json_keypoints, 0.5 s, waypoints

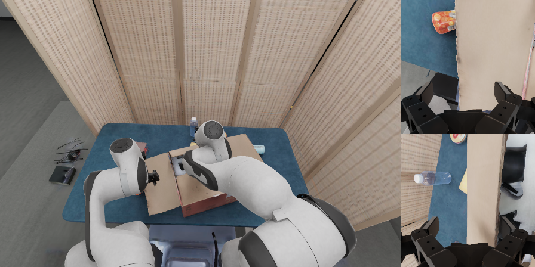R 485 -29 300, 47 16 -87, -82 -29 -50, 85. L 251 208 269, 1 0 -100, 35 -94 0, 85. Camera -90 -44 1080, 63 1 -78, 4 -100 2
{"right": {"points": [428.5, -48.1, 404.2, 527.8, -13.8, 326.1, 442.0, -44.6, 274.0]}, "left": {"points": [249.1, 207.4, 389.2, 269.2, 158.4, 269.4, 232.3, 256.7, 269.0]}}

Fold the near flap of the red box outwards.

{"right": {"points": [558.3, -4.4, 418.4, 651.5, 29.8, 333.1, 562.9, -2.9, 287.5]}, "left": {"points": [247.2, 208.4, 389.7, 265.4, 159.3, 269.6, 230.0, 258.1, 269.7]}}
